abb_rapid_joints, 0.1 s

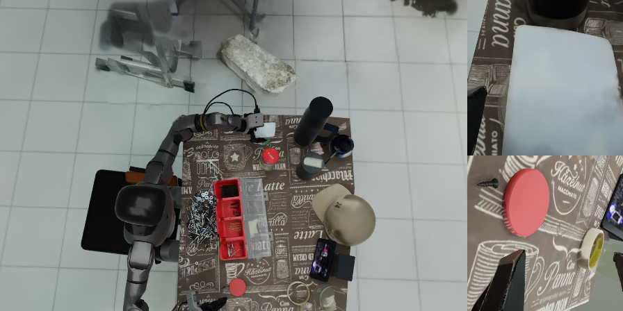R joints 2 -69 -8 24 -37 -67 12, 267 -265 86, 65 53 -54, 42 34 84, 48. L joints -26 76 9 14 -69 60 2, 349 382 135, 77 16 -62, 20 -98 0, 81. Camera 296 -77 1476, -4 25 -97, 99 12 -1
T_ROB_R: MoveAbsJ [2.0,-69.2,-8.3,24.4,-36.6,-67.1,11.5], vmax, fine, tool0;
T_ROB_R: g_MoveTo 48.1;
T_ROB_L: MoveAbsJ [-26.0,76.4,8.5,13.6,-69.4,59.7,2.4], vmax, fine, tool0;
T_ROB_L: g_MoveTo 81.0;

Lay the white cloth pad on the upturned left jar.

T_ROB_R: g_MoveTo 48.0;
T_ROB_L: MoveAbsJ [-25.4,76.5,9.6,13.3,-69.6,59.9,2.5], vmax, fine, tool0;
T_ROB_L: g_MoveTo 81.8;
